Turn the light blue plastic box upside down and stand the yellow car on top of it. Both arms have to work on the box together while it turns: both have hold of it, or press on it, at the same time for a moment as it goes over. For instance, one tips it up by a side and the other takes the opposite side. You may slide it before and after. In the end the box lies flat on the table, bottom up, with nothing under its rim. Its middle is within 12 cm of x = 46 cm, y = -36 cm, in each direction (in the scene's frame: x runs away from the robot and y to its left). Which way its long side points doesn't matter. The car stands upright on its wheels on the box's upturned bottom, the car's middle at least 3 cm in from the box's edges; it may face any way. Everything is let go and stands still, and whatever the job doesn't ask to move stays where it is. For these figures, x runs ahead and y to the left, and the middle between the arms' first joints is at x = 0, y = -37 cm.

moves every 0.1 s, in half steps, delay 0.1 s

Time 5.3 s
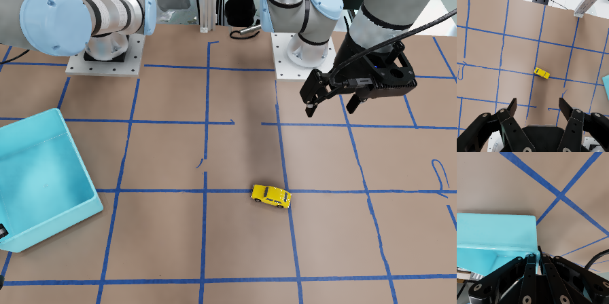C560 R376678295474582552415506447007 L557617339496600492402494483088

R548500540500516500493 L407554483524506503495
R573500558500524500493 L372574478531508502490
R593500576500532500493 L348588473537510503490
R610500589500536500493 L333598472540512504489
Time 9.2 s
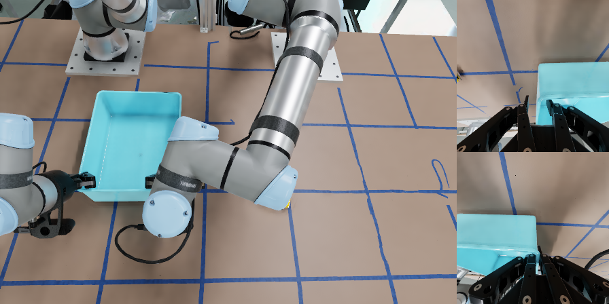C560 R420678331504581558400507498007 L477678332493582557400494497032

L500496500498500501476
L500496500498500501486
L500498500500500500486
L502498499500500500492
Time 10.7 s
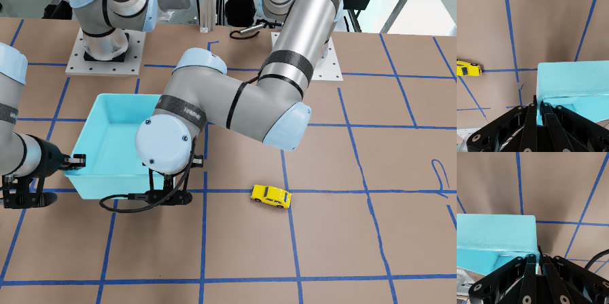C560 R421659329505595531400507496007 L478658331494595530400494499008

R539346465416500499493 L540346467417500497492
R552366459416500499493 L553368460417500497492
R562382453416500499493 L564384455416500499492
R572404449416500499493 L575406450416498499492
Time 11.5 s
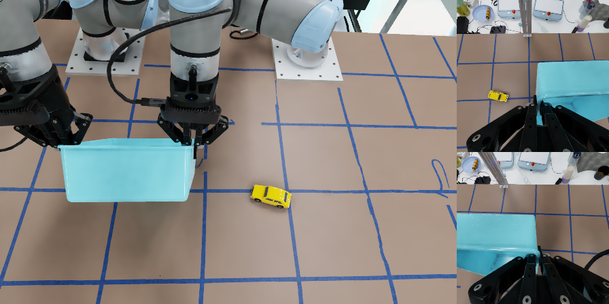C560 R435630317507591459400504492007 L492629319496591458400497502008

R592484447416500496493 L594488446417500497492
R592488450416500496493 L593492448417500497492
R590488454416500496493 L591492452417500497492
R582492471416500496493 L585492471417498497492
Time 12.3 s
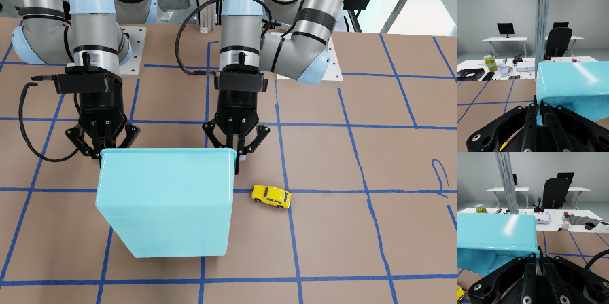C560 R454628308509547412400501490007 L511627311498546411400501503008

R529566641419500496493 L532572642420500498492
R516582658420500498493 L519588658420500498492
R508594666420500498493 L510600667422500497492
R502586651430500498493 L505592649433500499492
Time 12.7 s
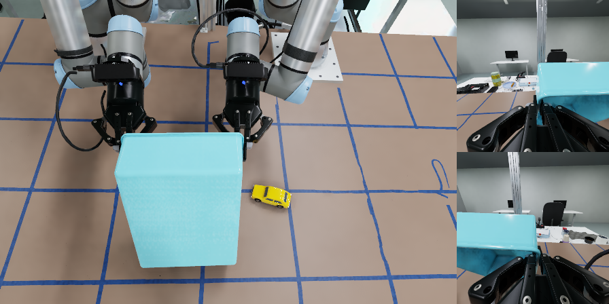C560 R458634319509518402400498490007 L515633322498516401400503502008

R499578633439500497493 L501584629443500499492
R498568614459500497540 L501572605463500499540
R498558590477500499540 L501562580483500500540
R497566586503500500540 L501570578506498501540
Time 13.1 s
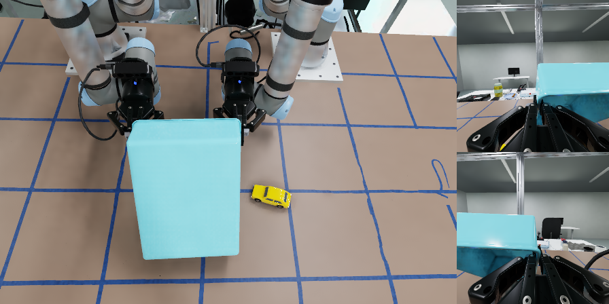C560 R458643334509494401400497491007 L515643338498492400400504502008

R497578586521502502540 L499582582523498501540
R497594596534502503533 L499600592536496502534
R497606603543504502518 L497612600543496502519
R496616606547506501507 L498624604548496502506
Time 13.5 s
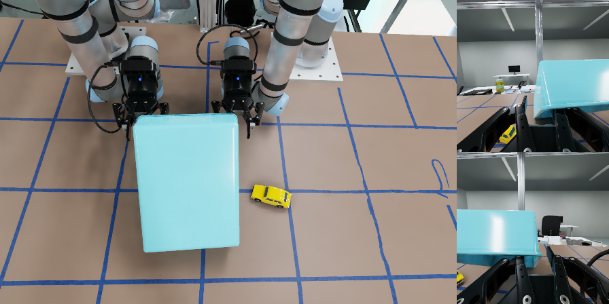C560 R458652344509499400400497491047 L515651347499498400400503501048

R495622607552506500507 L498630604551494503506
R494630602554506501500 L499636602554494503500
R495634599554506501500 L499638599557494504500
R495640589556506499500 L499642589557494504500
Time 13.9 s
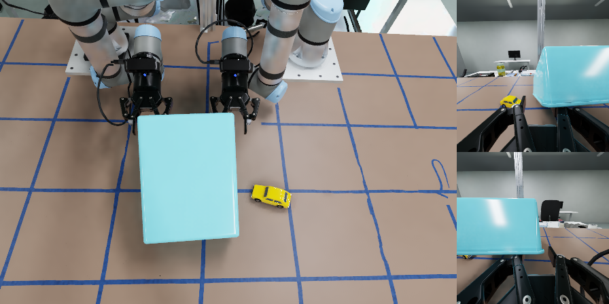C560 R458667356507520402400499493054 L515667359501519402400502500054

R496642581556506499500 L499644582557494504500
R496634567552506500500 L500634566551496503500
R497624554547504501500 L501626556546496502500
R497602541537504501500 L500602542536498502500
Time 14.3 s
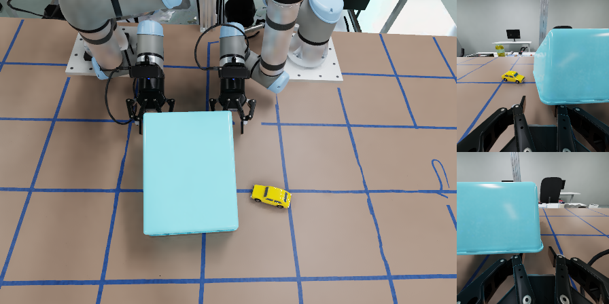C560 R457683366504541409400500495054 L514683368502541409400501498054

R499582530530502501500 L500584532528498502500
R499554533520500501500 L500558532520498501500
R499534537513500501500 L499538537514500500500
R498518548511500502500 L500522549513500501500
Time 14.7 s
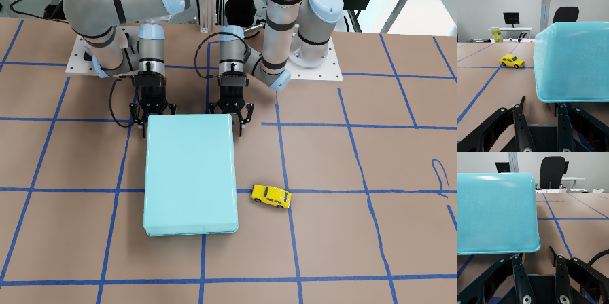C560 R457694371503554416400500496054 L514694373503553415400500497054

R499510557511500502500 L499514557513500501500
R498504563516500501500 L499506564516500501500
R497500568520500501500 L499502567520500501500
R498492563522500499500 L499496564522500499500
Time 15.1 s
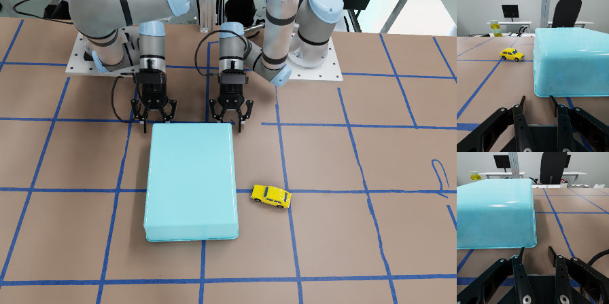C560 R457696377503557418400500496054 L514695379502557418400500497054

R497484558523500501500 L498488560523500501500
R498486543517500500500 L500490544517500500500
R498488528512500499500 L499492530513500501500
R500494517507500500500 L500496517507500500500
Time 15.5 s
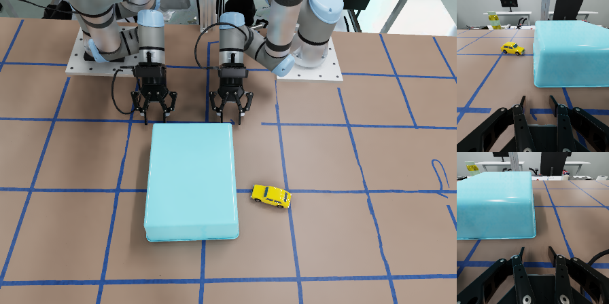C560 R456694384503565424400500496054 L514694386502564423400500497054

R500496510 L500500510
R501498504 L500500507
L501502504
hold
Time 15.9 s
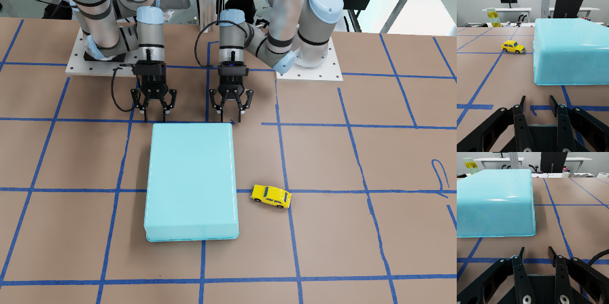C560 R456694385503566425400500496054 L514693387502565424400500497054

hold
hold
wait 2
R498490501503500500500 L503484500510500500500
R498480501507500500500 L506466501520500501500
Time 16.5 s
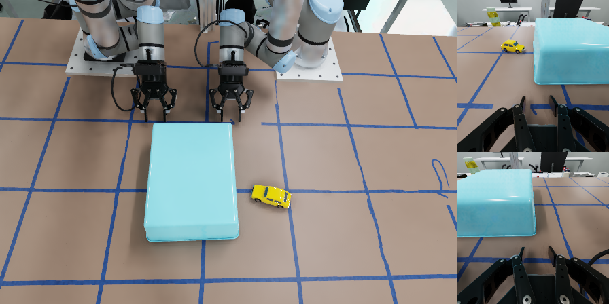C560 R456694385503566425400500496054 L514694387502566425400500497054

R493454505520500501500 L510436497540498501500
R493458505520500501500 L514424500544496503500
R492442506527502500500 L516402498557494504500
R490452507523500501500 L518404502554494503500
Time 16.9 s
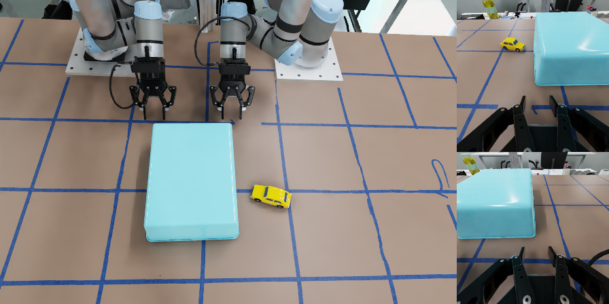C560 R456690385503570429400500496054 L515688387503575434400500497054

R486440508528502502500 L522386489562478508505
R486448508526500501500 L522398489552476507505
R480434507531500502500 L525374477561460510505
R483444507526500501500 L522396479549464507505
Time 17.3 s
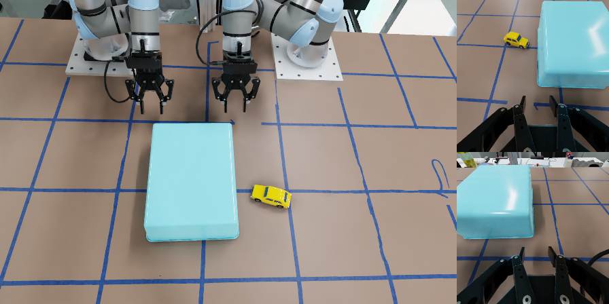C560 R455684386502578437400500497054 L516677386504588453400500491055

R474430509533502501500 L523394439555452512507
R468416510540502501500 L523394401562442518506
R459406512544502500500 L533412356561430523511
R455396512550502501500 L543428322557420526511
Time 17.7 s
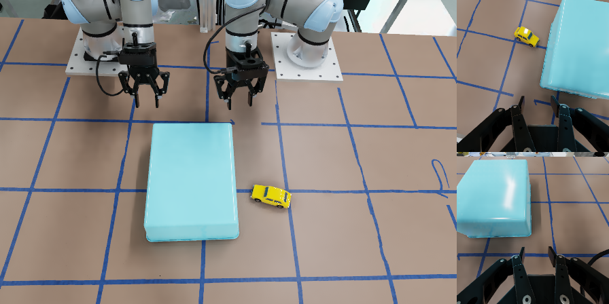C560 R452676387501586448400500497054 L519665379506597476404499472061

R459408515544502500500 L563458306542416522511
R466422514537500501500 L579484297527414518510
R476446512524500500500 L594526304515412511511
R486466508514500500500 L601562313507412507510
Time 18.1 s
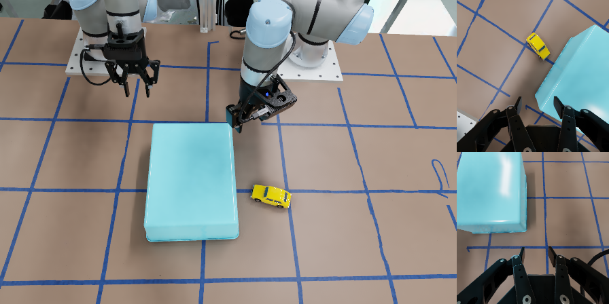C560 R448666388501594465400500498054 L525659357502600497419500441071

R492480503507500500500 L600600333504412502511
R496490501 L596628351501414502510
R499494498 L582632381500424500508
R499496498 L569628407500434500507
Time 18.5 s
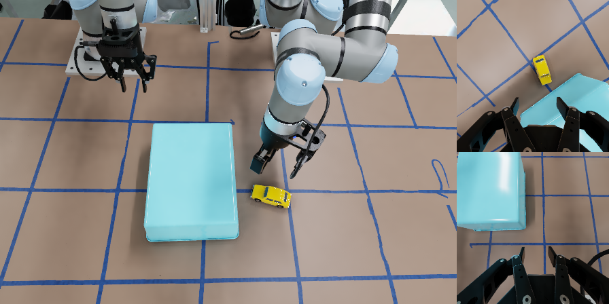C560 R446663389501595469400500498054 L536669336500600500445500416082

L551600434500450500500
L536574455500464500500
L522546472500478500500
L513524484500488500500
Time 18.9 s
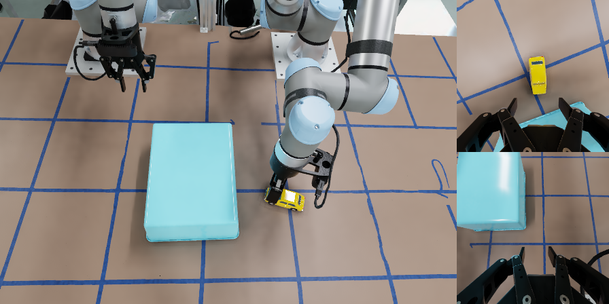C560 R446662389501595469400500498054 L543682327500600500466500406087

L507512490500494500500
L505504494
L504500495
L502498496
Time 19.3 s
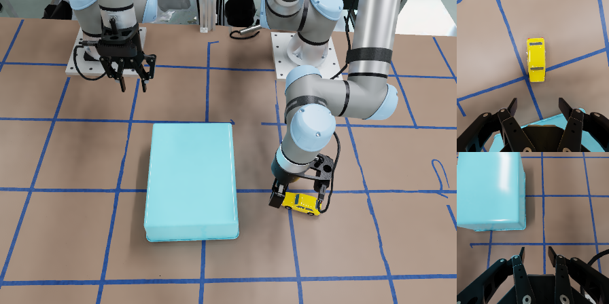C560 R446662389501595469400500498054 L544684326500600500469500405087

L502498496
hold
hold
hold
